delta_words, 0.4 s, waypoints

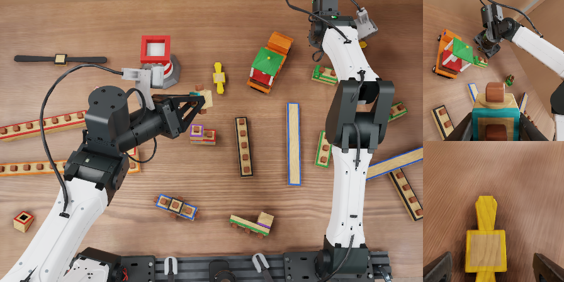R 390 860 553, 66 71 25, 38 -2 -93, 61. L -28 628 290, 79 27 56, 55 -72 -43, 31. Camera 885, 1 95 31, 100 -1 0

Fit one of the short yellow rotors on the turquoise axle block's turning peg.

R right 9 down 6 away 10 tipaway 1 ccw 1 tipleft 1 close 1 L right 0 tipaway 0 close 31
